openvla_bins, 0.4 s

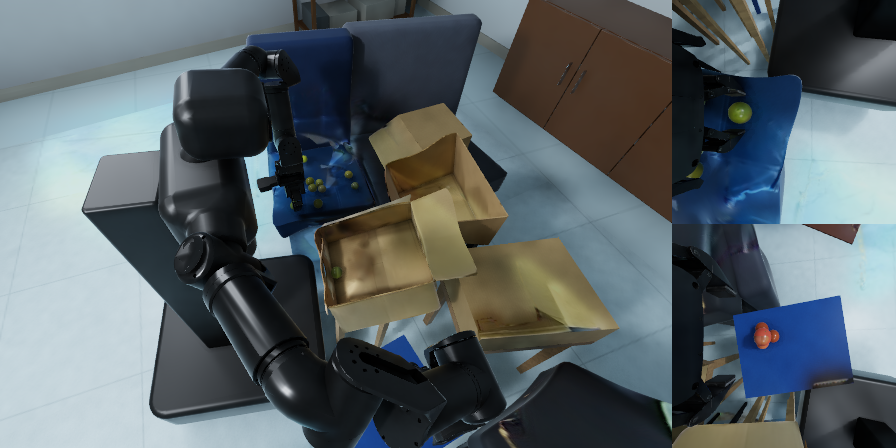R 209 427 818, -1 60 80, -30 -77 57, 105. L -164 -81 1433, 0 60 80, -31 -76 57, 55. Camera 1126, 0 -60 -80

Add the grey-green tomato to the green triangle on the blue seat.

128 128 128 128 128 128 255 128 127 127 128 129 128 75
